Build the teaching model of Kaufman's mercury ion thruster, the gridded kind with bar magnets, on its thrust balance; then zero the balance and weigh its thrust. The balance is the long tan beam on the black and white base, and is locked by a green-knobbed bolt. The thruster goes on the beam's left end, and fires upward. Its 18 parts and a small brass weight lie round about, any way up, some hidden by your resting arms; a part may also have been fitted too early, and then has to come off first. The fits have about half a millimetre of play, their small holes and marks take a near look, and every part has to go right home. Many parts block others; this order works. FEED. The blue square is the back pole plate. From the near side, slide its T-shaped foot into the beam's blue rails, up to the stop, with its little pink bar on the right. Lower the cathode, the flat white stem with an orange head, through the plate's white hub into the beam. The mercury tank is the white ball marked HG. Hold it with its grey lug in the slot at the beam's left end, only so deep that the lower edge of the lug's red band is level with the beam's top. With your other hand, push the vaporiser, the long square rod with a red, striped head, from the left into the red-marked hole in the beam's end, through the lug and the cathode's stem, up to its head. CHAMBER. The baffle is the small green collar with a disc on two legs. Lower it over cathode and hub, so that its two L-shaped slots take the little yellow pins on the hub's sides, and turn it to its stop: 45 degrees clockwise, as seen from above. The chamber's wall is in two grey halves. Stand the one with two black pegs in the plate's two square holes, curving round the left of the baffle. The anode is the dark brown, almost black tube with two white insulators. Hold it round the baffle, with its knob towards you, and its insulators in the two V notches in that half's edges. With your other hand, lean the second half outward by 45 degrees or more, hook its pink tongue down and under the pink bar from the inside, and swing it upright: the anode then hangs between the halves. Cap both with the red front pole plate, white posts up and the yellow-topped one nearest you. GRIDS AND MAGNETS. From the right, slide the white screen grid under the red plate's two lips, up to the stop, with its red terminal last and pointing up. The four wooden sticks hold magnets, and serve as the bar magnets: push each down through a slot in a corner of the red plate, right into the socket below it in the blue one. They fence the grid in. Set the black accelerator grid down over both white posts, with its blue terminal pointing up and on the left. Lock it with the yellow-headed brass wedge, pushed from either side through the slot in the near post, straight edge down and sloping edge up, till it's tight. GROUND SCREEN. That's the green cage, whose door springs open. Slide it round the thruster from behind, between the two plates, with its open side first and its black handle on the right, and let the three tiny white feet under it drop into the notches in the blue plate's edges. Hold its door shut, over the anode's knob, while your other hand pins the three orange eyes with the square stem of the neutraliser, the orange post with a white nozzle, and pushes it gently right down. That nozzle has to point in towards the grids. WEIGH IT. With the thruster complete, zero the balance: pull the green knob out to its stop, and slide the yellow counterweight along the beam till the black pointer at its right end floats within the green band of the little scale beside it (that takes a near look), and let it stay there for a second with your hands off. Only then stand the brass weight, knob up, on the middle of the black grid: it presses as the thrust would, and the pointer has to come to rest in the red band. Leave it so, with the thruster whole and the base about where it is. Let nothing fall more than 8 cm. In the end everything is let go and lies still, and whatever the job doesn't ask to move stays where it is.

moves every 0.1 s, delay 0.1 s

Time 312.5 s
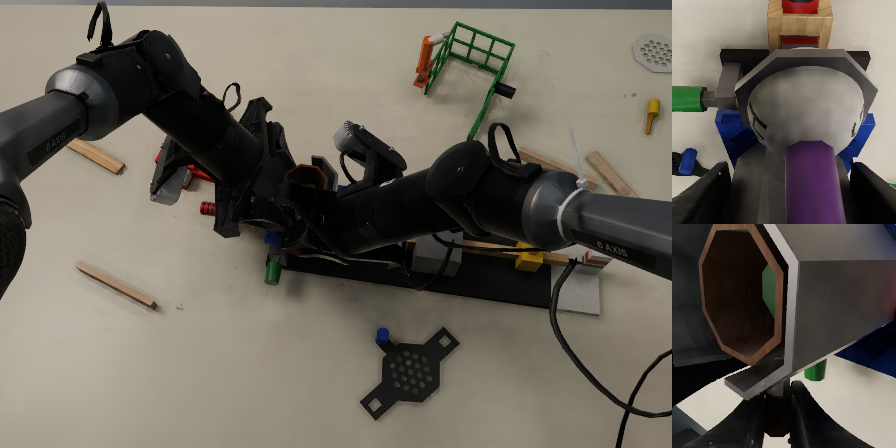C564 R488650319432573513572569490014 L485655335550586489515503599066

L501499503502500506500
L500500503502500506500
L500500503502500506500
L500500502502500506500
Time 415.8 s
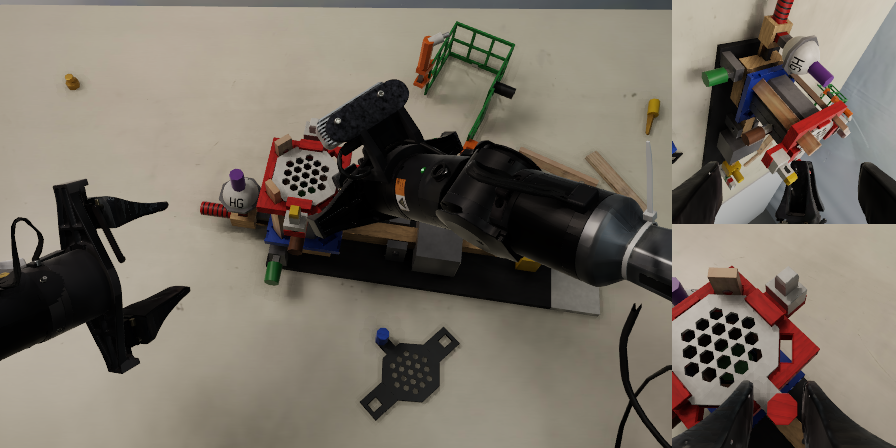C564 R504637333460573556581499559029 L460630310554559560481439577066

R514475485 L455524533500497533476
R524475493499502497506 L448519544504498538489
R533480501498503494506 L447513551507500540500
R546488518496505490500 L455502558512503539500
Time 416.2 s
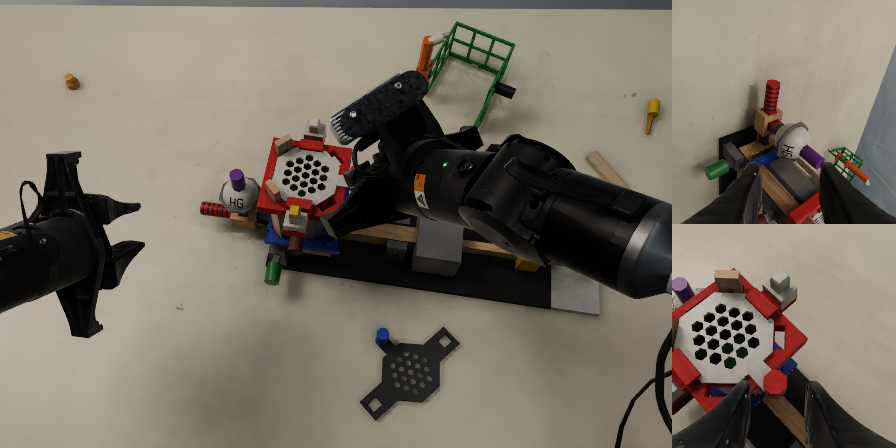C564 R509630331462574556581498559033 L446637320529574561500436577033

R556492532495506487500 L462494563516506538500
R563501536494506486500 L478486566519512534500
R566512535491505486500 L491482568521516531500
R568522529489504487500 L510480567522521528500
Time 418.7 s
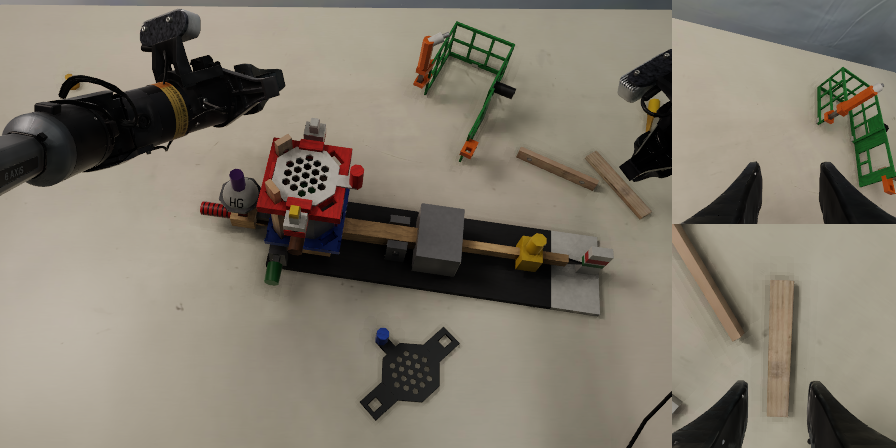C564 R596660352491598518585498552034 L480640370560547565577443470033

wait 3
R499505501
R498511502
R497522504
R495533505
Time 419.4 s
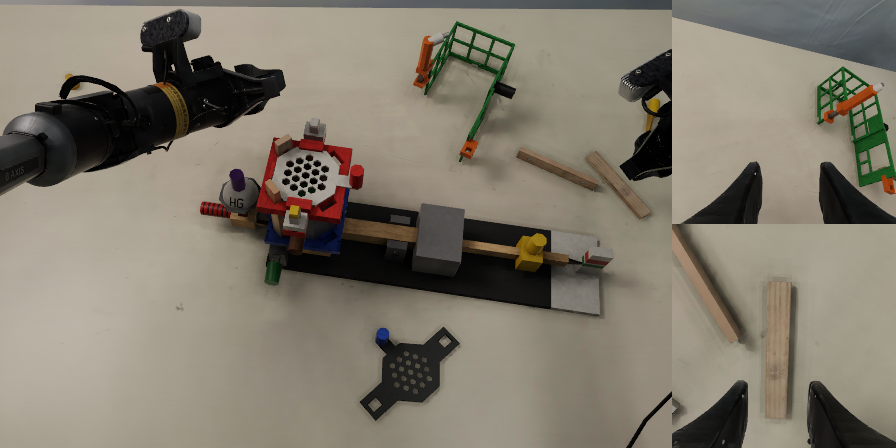C564 R596661352491598519585498552034 L480640370560547565577443470033

R495536505499499500500
R495533505
R496524504
R496517502
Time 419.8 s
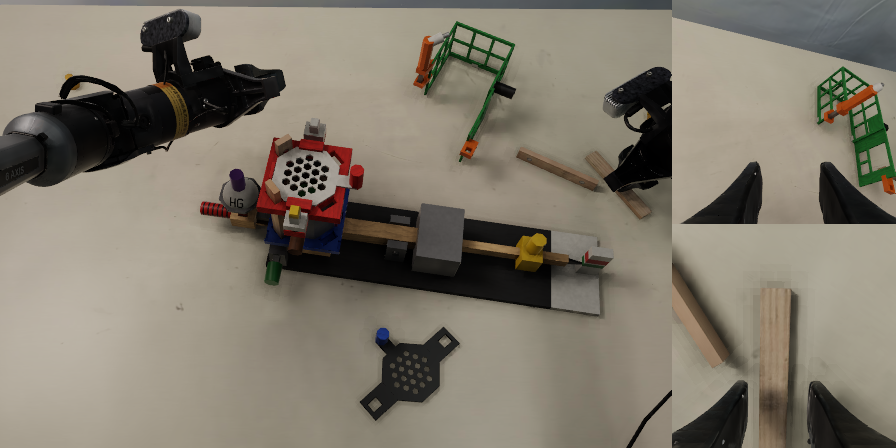C564 R596671354491598518586499552034 L480640370560547565577443470033

R497511501
R497507500
R497506499499499500493
R497505499499499500493
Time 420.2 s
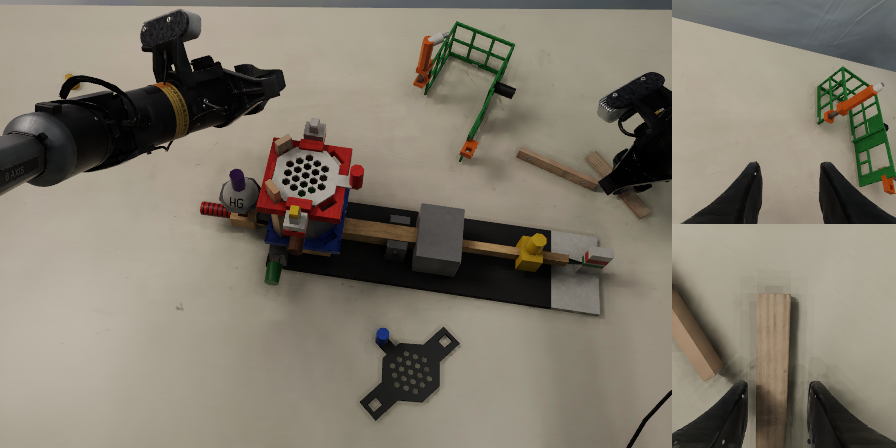C564 R596673354491598518586498552033 L480640370560547565577443470033

R497505499
R497505499
R498504499
R499502500
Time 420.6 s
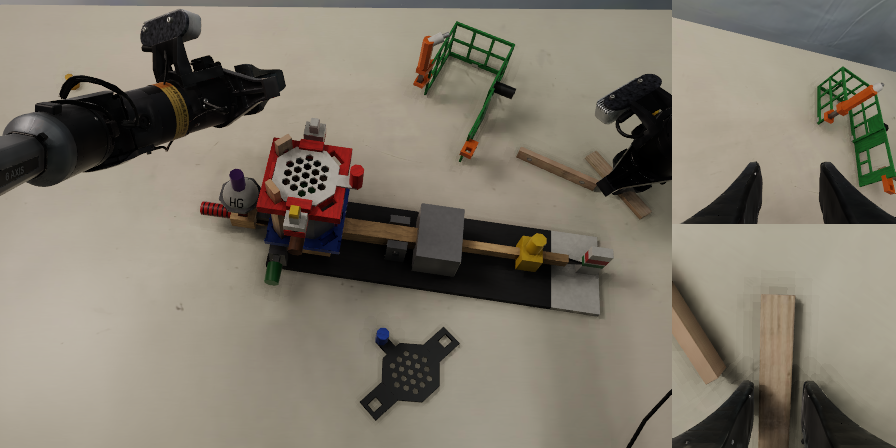C564 R595674354491598518585499552028 L480640370560547565577443470033

R499501500500500500473
R500501500500500500473
R500500500500500500485
R500500500500500500485
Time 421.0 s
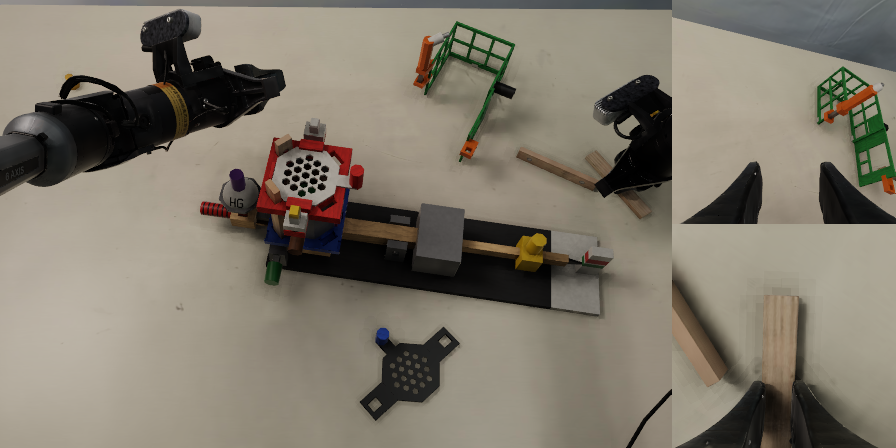C564 R595675354491598517585499553016 L480640370560547565577443470033

R500500500500500500485
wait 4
R500500500500500500514
R500500500500500500510
R500500500500500500506
hold
hold
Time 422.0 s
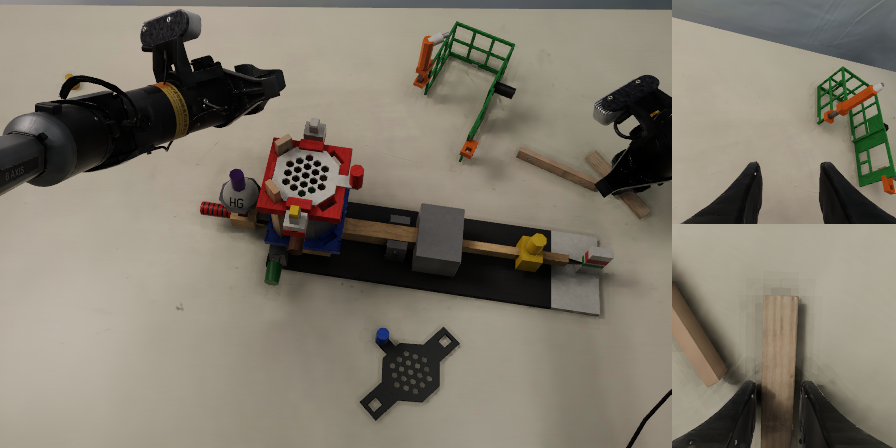C564 R595675354491598517585499553026 L480640370560547565577443470033

hold
R500502500
R500503500
R500502500
hold
R500500500500500500475
R500500500501500500475
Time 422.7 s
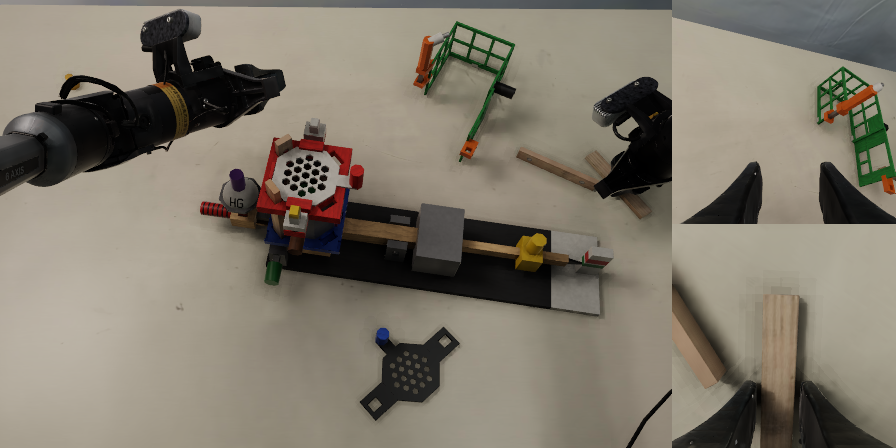C564 R595675354491598517585499553021 L480640370560547565577443470033

R500500500501500500485
R500500500500500500485
R500500500500500500485
hold
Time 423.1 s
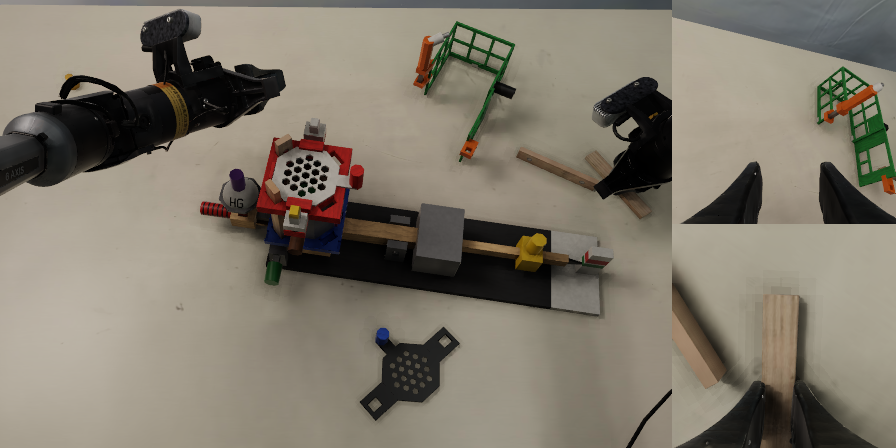C564 R595675354491598518585499553017 L480640370560547565577443470033

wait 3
R500495500
R500490500
R499479500
R498468501500501500490
R490463504501507502490
R483462508501513503490
R470467511500522506490
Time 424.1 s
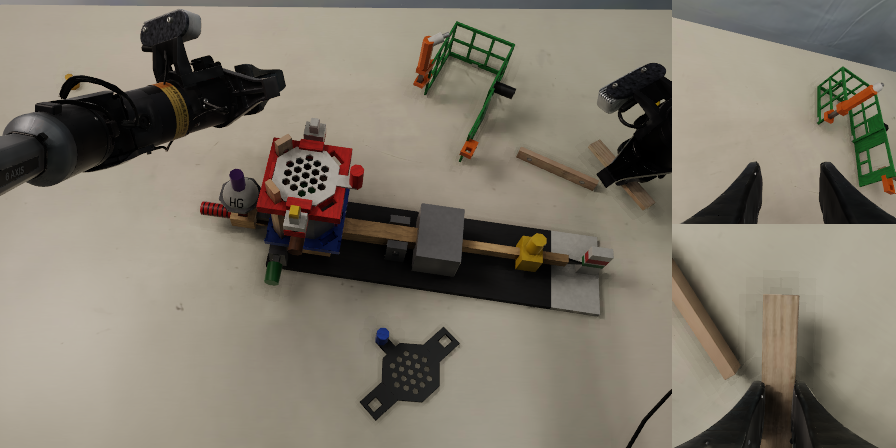C564 R593668355490598519587500549017 L480640370560547565577443470033

R461470513500528508490
R454472513500532510490
R452473512499534511490
R450472510499534512490
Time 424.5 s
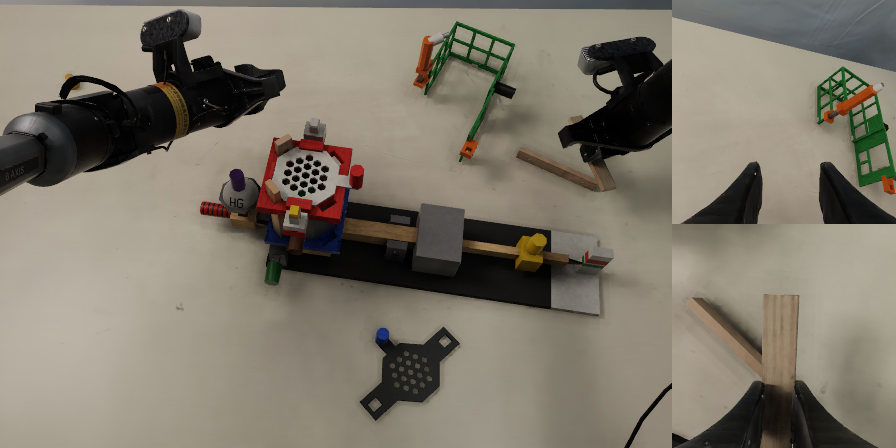C564 R580661358488597521598507521017 L480640370560547565577443470033

R449472508498535513490
R448472506497534514490
R447471504496534515490
R447471501496534515490
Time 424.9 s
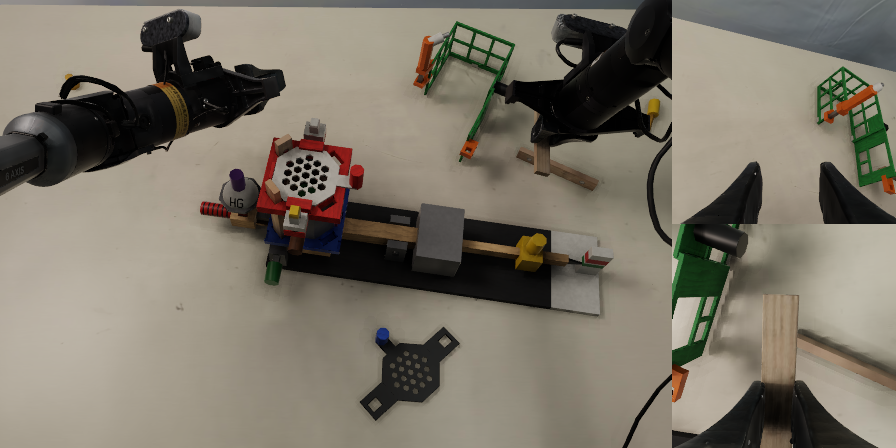C564 R562656359484596522596520482017 L480640370560547565577443470033

R447470498495534515490
R447471496494533516490
R447472495493533517490
R446479501492531519490
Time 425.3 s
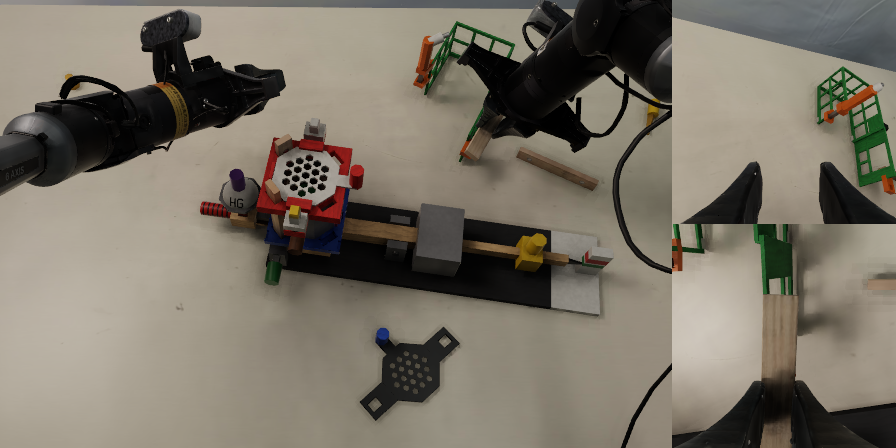C564 R544649358478595523579531447017 L480640370560547565577443470033

R445486508492530521490
R443496519491529524490
R442507528490529526490
R443513534489530528490
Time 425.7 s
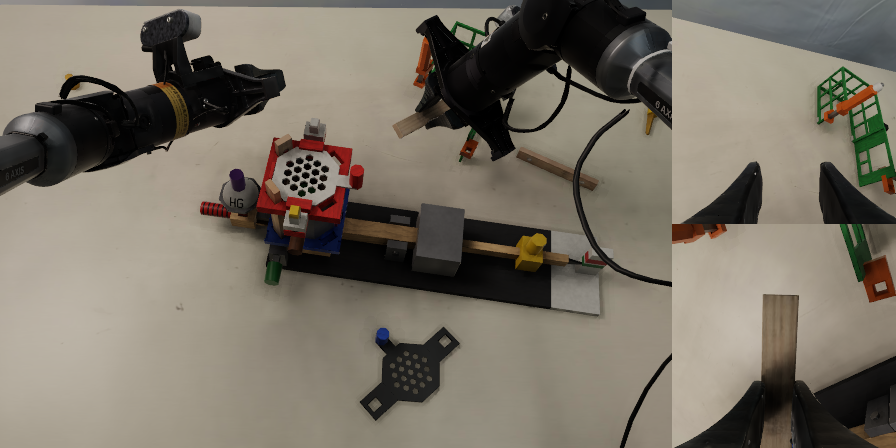C564 R524647361465591522548538421017 L480640370560547565577443470033

R443514536489531529490
R446515535487531528490
R449514534486531528490
R460511527488525523490
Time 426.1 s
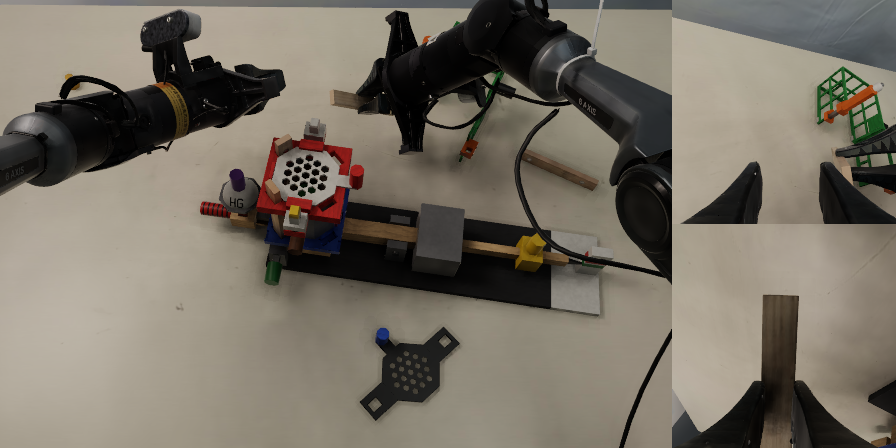C564 R506655371448582525506533406017 L480640370560547565577443470033

R470507521491520518490
R483500513495511511490
R491494508499506506490
R497491506501502502490
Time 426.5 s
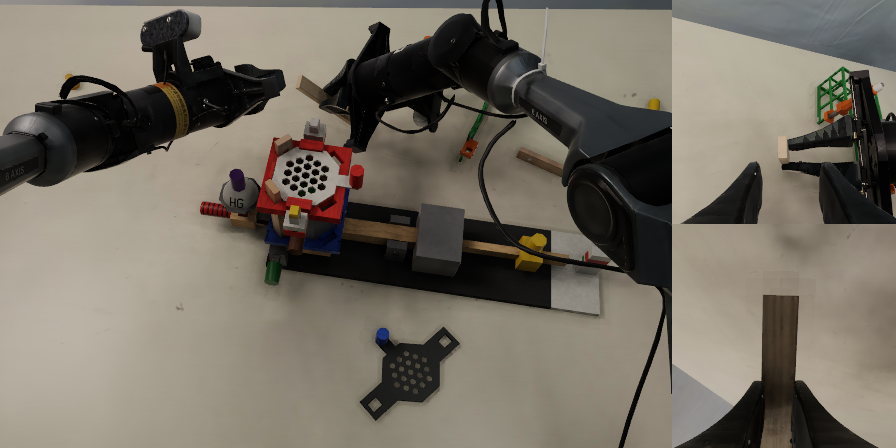C564 R496660376440575528482521404017 L480640370560547565577443470033

R498491505
R498492503
R499493502
R499495501
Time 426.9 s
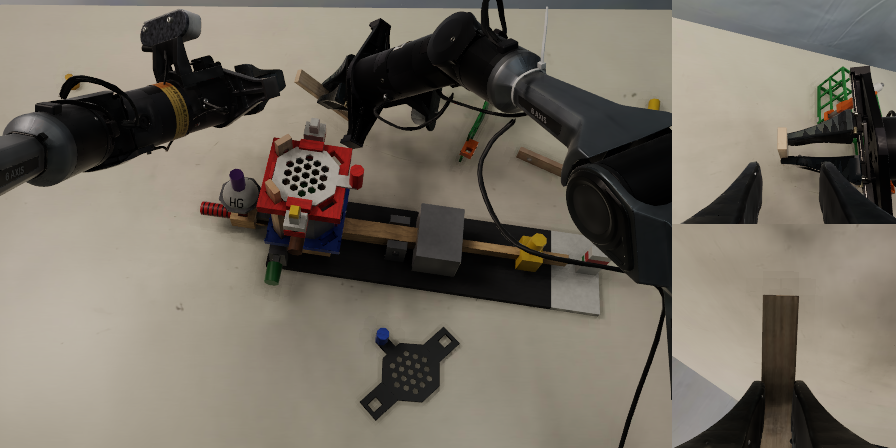C564 R496659377440574529480521404017 L480640370560547565577443470033

R499496501
R500497501
R500498500
hold
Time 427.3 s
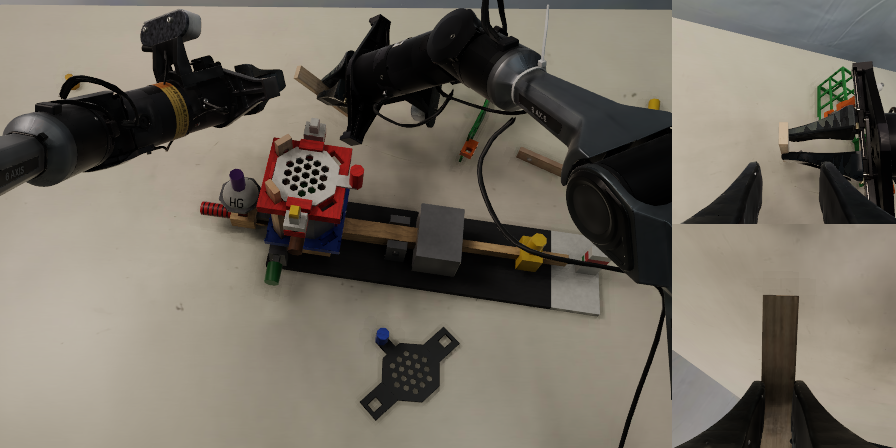C564 R495658378440574530480522405017 L480640370560547565577443470033

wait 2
L503503504
L506506508500501499500
L513511516500501498500
L517515521500501497500
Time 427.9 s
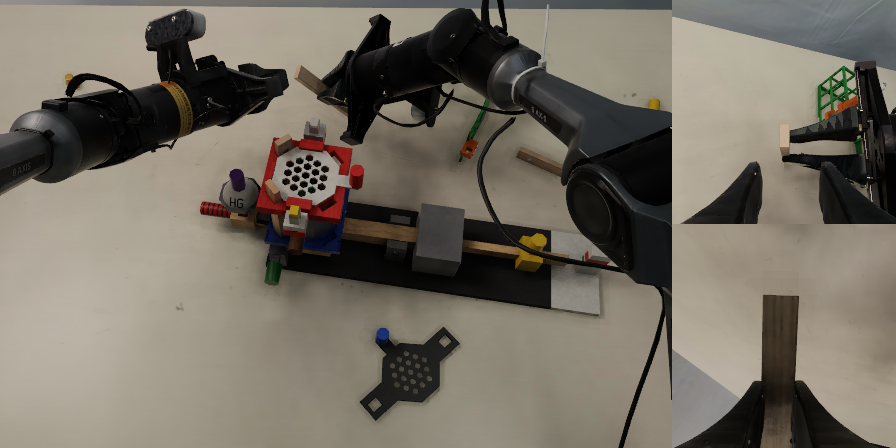C564 R496658378440574530480522405017 L482641371560547564576443470033

L519514521
L518512519
L513507514
L508505510
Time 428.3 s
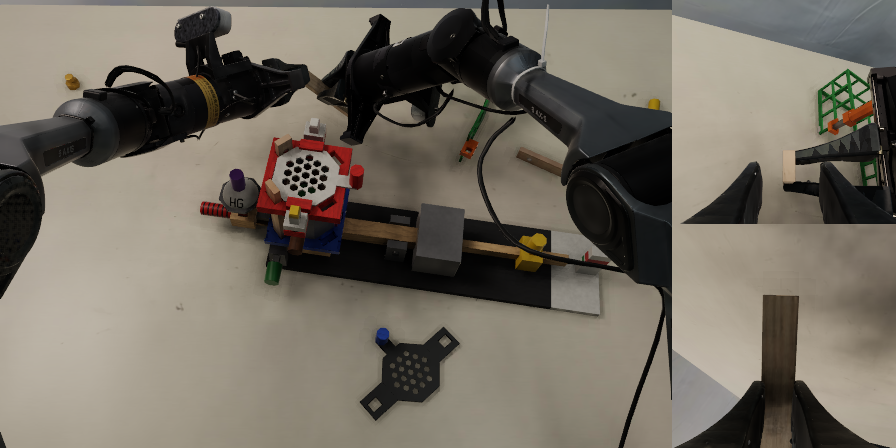C564 R496658378440574530480522405017 L488647378563546563574441469033

L502503506
L499501504
L498500503500498501483
L498500503500499501483
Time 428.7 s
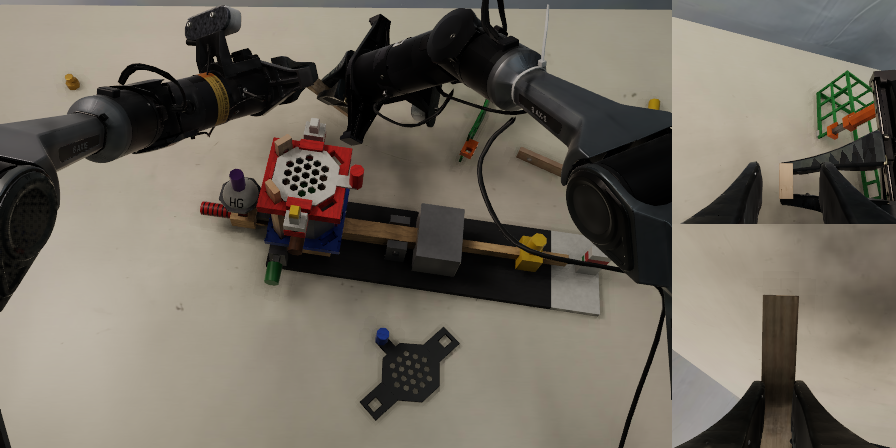C564 R496658378440574530480522405017 L490648379563545563574441469028

L498500502500499500492
L498500502
L498501501
L498501501
L498501501500499500484
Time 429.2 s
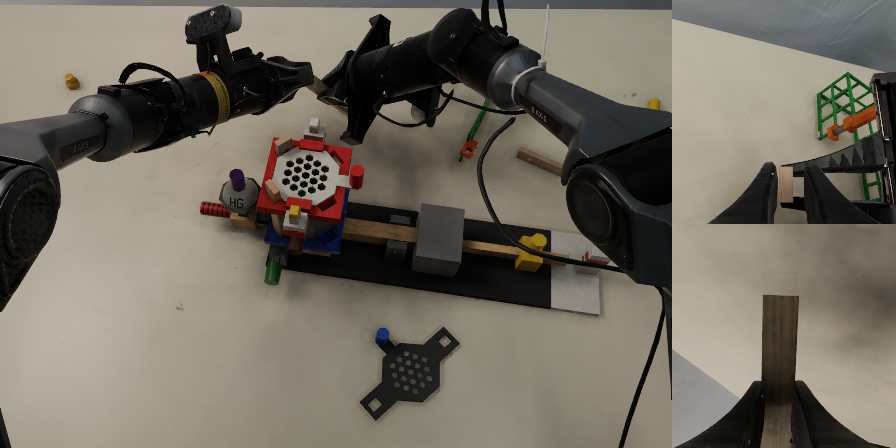C564 R496658378440574530480522405017 L490647379563545563574441469016

L498500501500499500484
L500500500500500500494
L500500500500500500495
L500500500500500500495
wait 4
R500500500500500500517
R500500500500500501517
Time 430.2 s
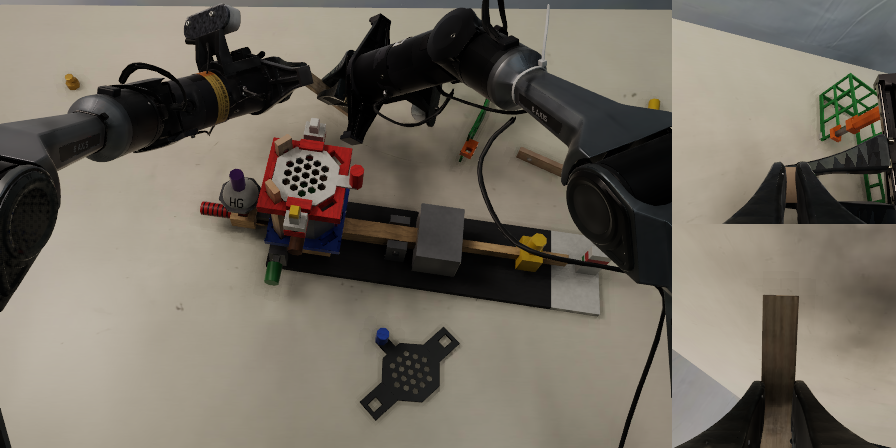C564 R496658378440574530480522405018 L489648380562546564575441470007

R505495498500500500512
R510491496
R516484492
R522481490
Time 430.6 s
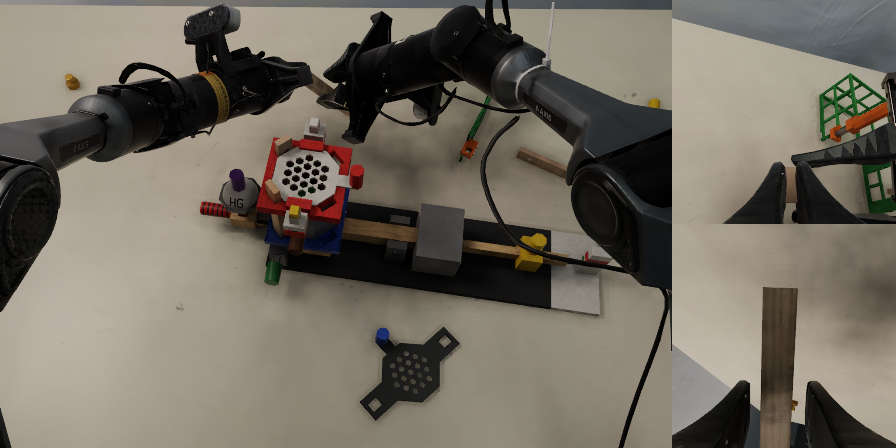C564 R496656377440574530480522405032 L489648380562546564575441470007

R522483491
R519485492
R512492494
R507498496
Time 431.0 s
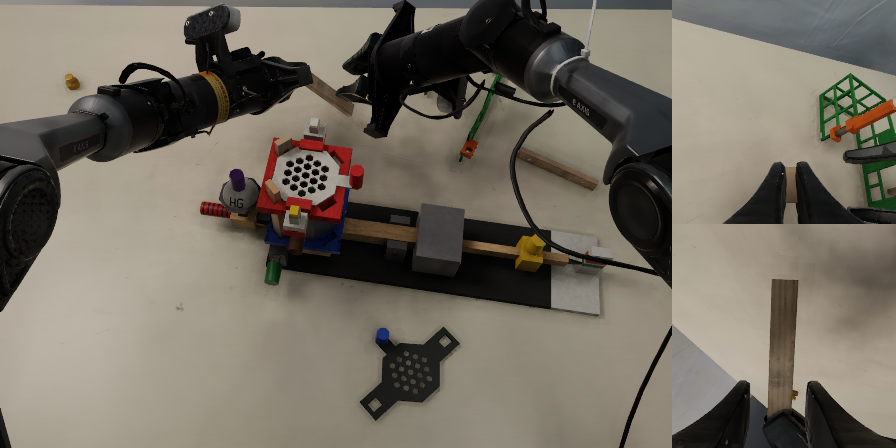C564 R502649375440574531480523405032 L489648380562546564575441470007

R504502498
R503503498
R503502499
R503502499
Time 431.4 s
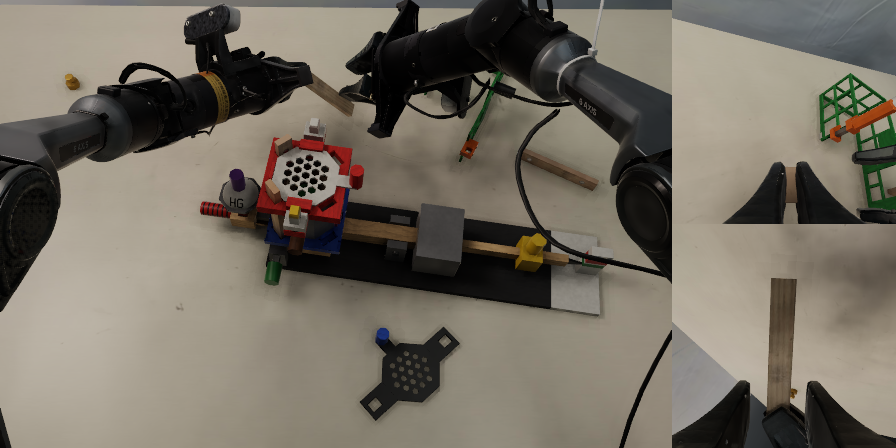C564 R503649374440574530480523405032 L489648380562546564575441470007

R502501500
hold
hold
hold
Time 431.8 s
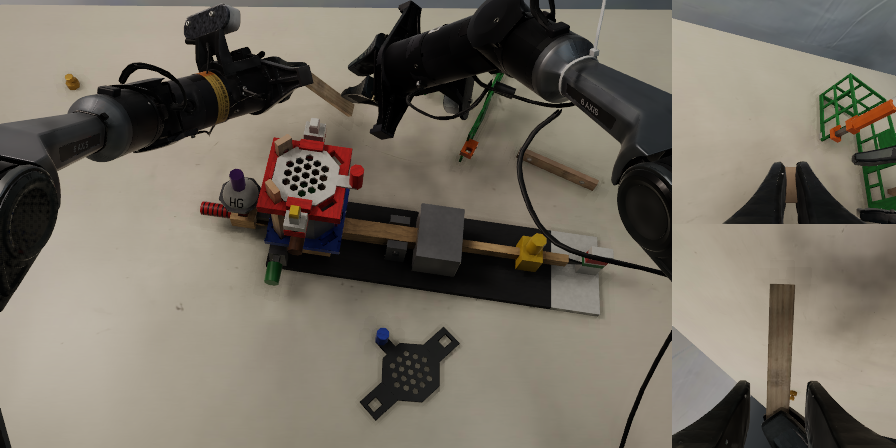C564 R504649374440574530480522405032 L489648380562546564575441470007

hold
R506494493499501500540 L496491504503497502494
R512487487499501499540 L493483509506494503494
R523477474499502497540 L485466514510489507494
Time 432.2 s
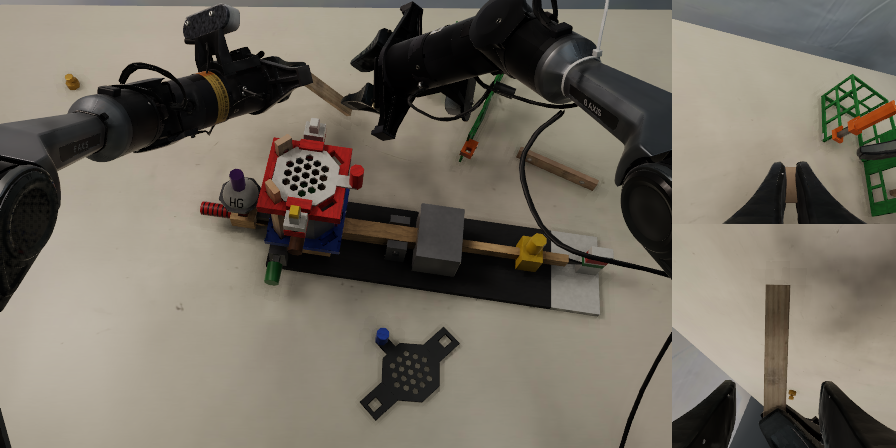C564 R505648373440574530480522405057 L488648380561546565576442470007

R531470465499503496523 L480449518513485509494
R538470454499504495510 L474437514513482511494
R541473448499504495500 L471432509512481512494
R540480443498504495500 L468435495506481512495
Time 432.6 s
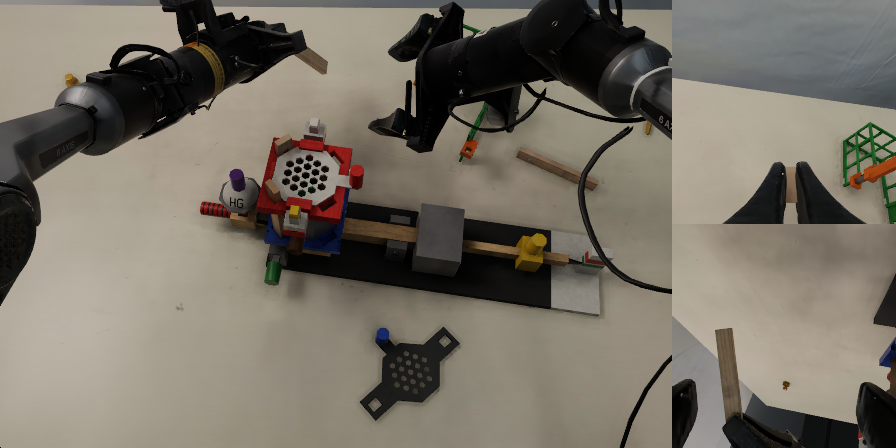C564 R515637361443576531477522405089 L481634385543543579586454478007

R538485441498503494500 L468440484501482512495
R522492441499498496500 L475450475497486509495
R510497462500497497500 L487464475496493506495
R500500463501494499500 L494465467493498504495
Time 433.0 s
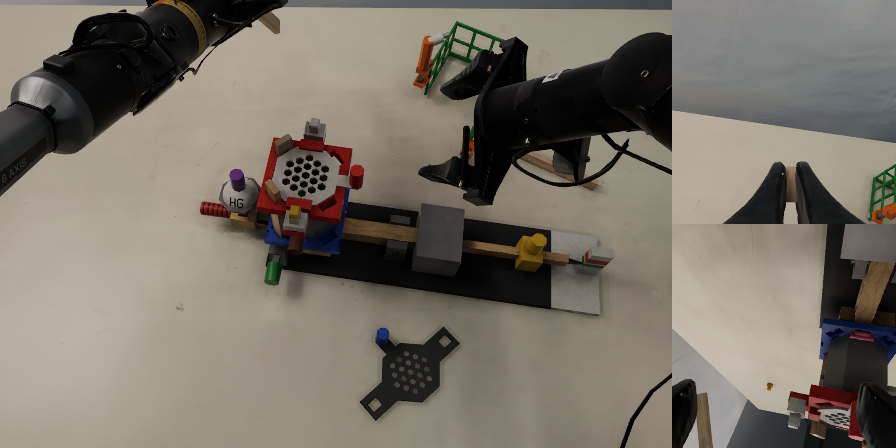C564 R526631341447579531476522405090 L472616381521546586594467494007

R482500460504487503500 L502466454490503502495
R466500454506481506500 L507465443488507502495
R462500462507481506500 L514468438488512501495
R468499472507484506500 L519472436488515500495
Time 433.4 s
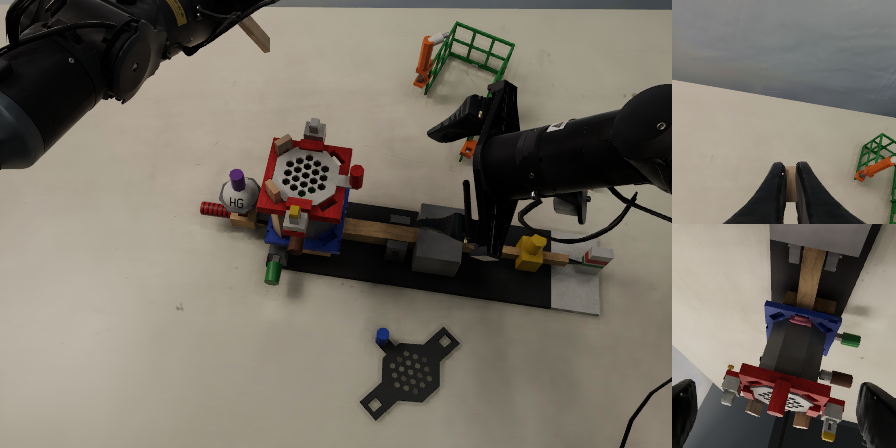C564 R521631327439576525490524403090 L472606366522557579595468496007

R482499487505492503500 L522475436489519499495
R492499496503497501500 L523475436490521498495
R497500502 L524474436492523497495
R499501503 L524474435494523497495
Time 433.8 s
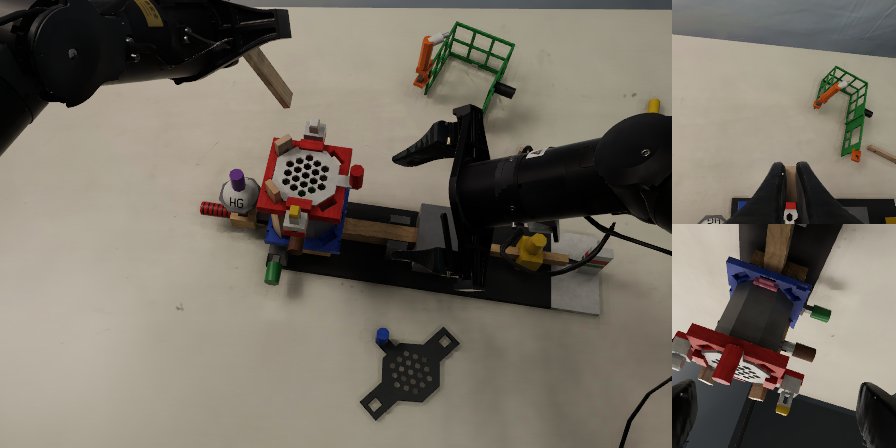C564 R515630320434572521500527404090 L480598346537567564592465482007

R500501503 L524479441499525499495
R500501503 L523485448502526500494
R500501502 L521500467510527506494
R499501502 L520516481515528511494
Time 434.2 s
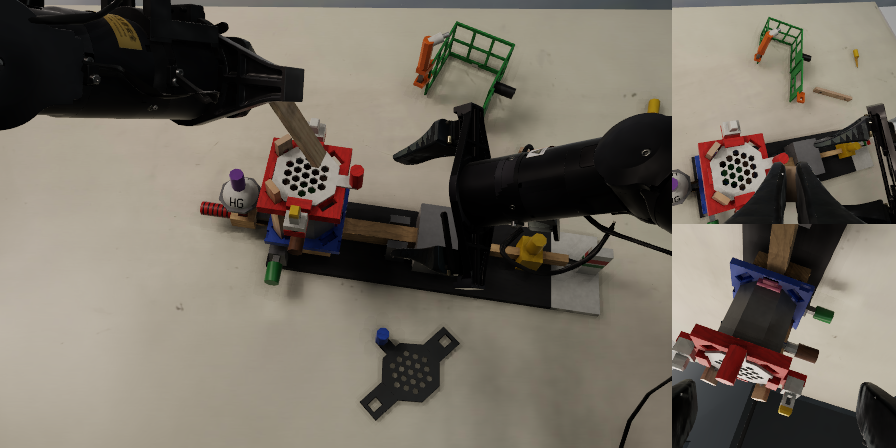C564 R515630321434572522499528404090 L488592329554567550583464459007

L519529494520528514494
L518534501524527515494
L515535505521522513494
L511535505517517511494
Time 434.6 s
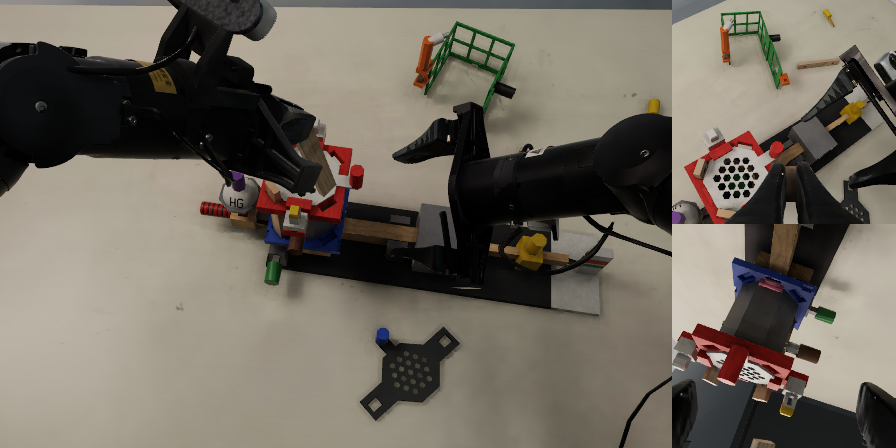C564 R515630321434572522499528404090 L495600325559567545569487429007

L507527503510510507494
L504520502506505503494
L502511502503501501494
L501506502
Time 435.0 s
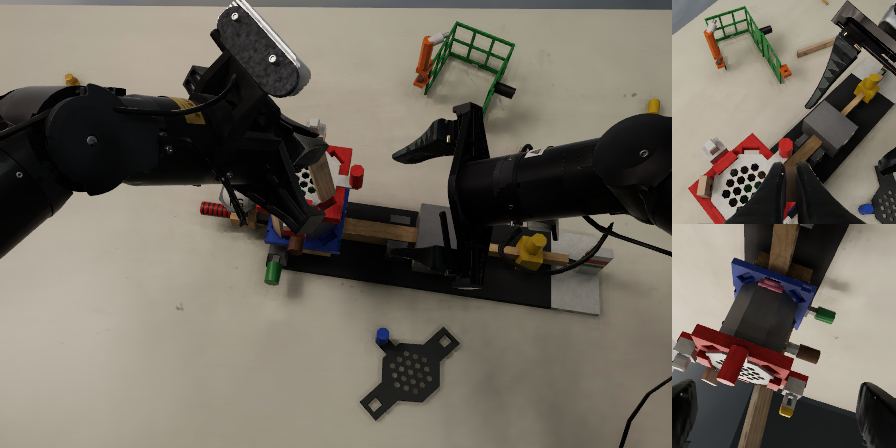C564 R515630321434572522499528404090 L497609326559567545560501420007

L501503501
L501503501
L501503500
L500503500
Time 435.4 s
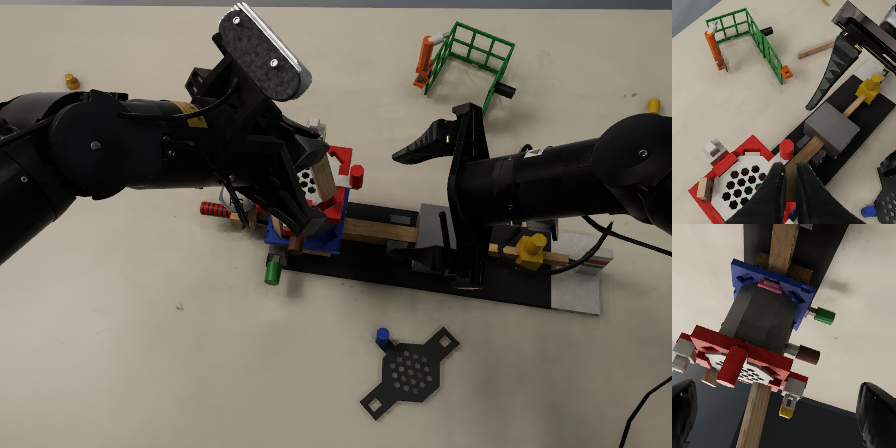C564 R515630321434572522499528404090 L497609326559566546560502420007

L500502500
hold
hold
hold
